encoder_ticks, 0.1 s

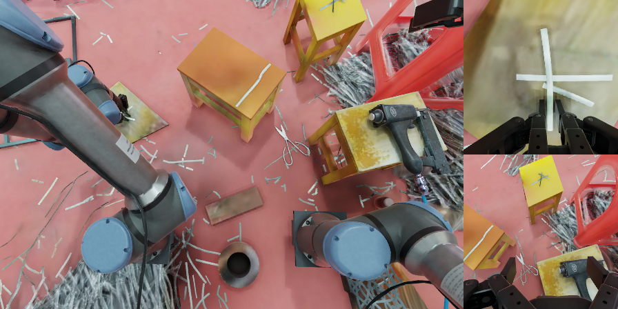R joints -73 -55 -111 -77 81 14, 377 -338 615, 48 -2 -88, -1 -100 2, 88. L joints -51 -132 -124 -13 90 -37, 456 460 22, 0 0 -100, 96 -27 0, 15. Camera 80 -9 940, 23 2 -97, 2 -100 -2
1219,1428,786,1170,2969,2208,88,1465,543,634,1895,3072,1629,15

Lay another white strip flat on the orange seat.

1219,1428,786,1170,2969,2208,88,1465,543,635,1895,3071,1628,7
